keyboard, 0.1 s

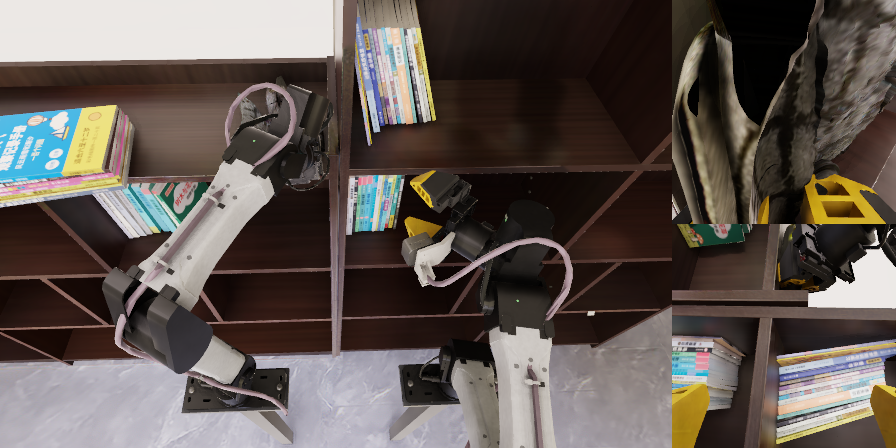R 130 515 388, -71 9 69, -5 -100 8, 94. L -58 533 531, 6 67 74, -10 -73 67, 10. Camera 549, 0 83 56, 100 0 0

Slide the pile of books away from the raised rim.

L> a2 r3 i3 x5
